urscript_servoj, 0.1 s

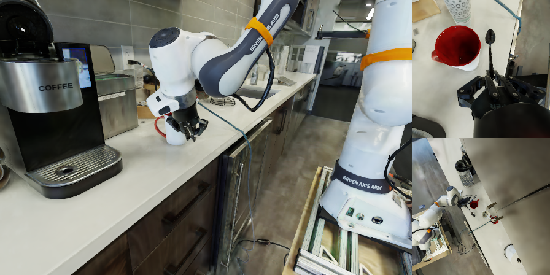R joints -1 7 28 -133 -43 125 -51, 475 125 56, 14 -48 -87, -96 -29 1, 19. Camera 85 642 342, 49 -77 -40, -83 -56 6
servoj([-0.0185, 0.1231, 0.4849, -2.3179, -0.7503, 2.1902, -0.8913])
rq_move(201)

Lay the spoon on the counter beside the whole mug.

servoj([-0.0155, 0.1968, 0.4724, -2.3201, -0.8278, 2.2306, -0.8131])
rq_move(254)
